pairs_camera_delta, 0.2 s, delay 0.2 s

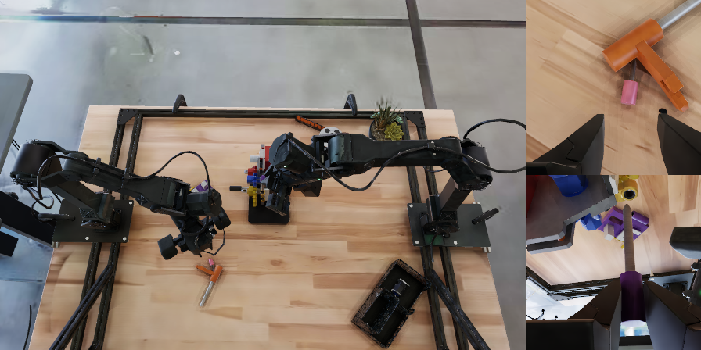R 6 10 868, -59 17 79, -26 89 -38, 11. L -155 199 980, 28 74 61, -87 47 -17, 27. Camera 1030, 0 -41 -91

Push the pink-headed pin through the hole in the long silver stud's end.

R: position x=+0 y=+0 z=+0 grip=-11 | L: position x=-1 y=+2 z=+0 rotation rx=+0.5 ry=+0.8 rz=+1.2 grip=+1
